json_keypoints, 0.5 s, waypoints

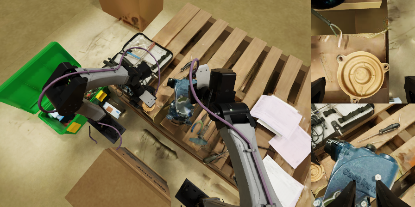R 351 32 253, 42 55 -72, 80 -60 0, 22. L 221 194 59, -3 -46 -89, -100 6 1, 89. Camera 56 5 768, 26 20 -95, 61 -79 0
{"right": {"points": [300.6, -33.9, 339.5, 334.1, 44.9, 252.9, 367.6, 19.5, 252.9]}, "left": {"points": [225.2, 249.5, 164.9, 166.8, 197.1, 59.1, 275.5, 191.0, 58.1]}}

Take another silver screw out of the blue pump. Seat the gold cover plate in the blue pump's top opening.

{"right": {"points": [272.1, -28.8, 319.1, 291.2, 55.1, 232.9, 329.4, 35.6, 233.0]}, "left": {"points": [203.1, 247.3, 166.2, 174.9, 173.8, 60.4, 277.7, 211.6, 63.5]}}
